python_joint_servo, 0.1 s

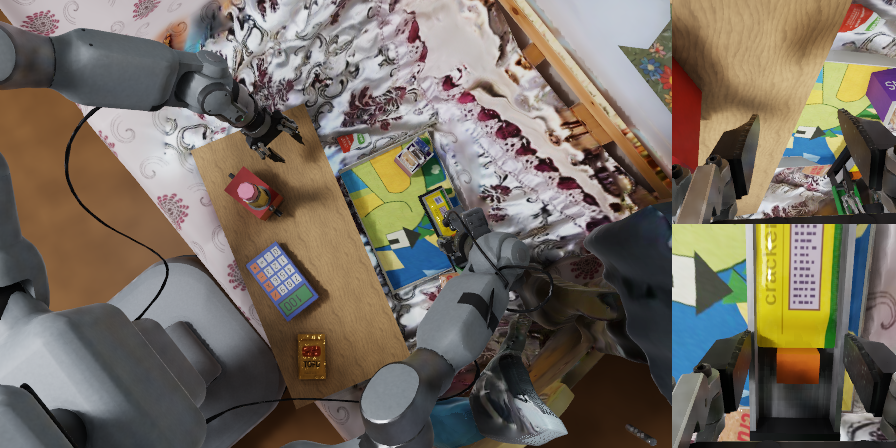R joints 27 77 -114 36 70 -14 -53, 659 -173 103, 6 16 -99, 97 -23 3, 54. L joints 122 44 -55 -98 122 1 -27, 485 189 207, 17 -49 -86, 98 3 18, 50. Camera 438 -45 1390, 2 5 -100, 78 -63 -1
right.servo_j([0.466, 1.340, -1.991, 0.636, 1.221, -0.243, -0.928])
right.gripper.move(0.054)
left.servo_j([2.135, 0.770, -0.954, -1.704, 2.128, 0.016, -0.474])
left.gripper.move(0.050)

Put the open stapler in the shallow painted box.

right.servo_j([0.459, 1.359, -1.979, 0.610, 1.232, -0.251, -0.926])
right.gripper.move(0.013)
left.gripper.move(0.051)
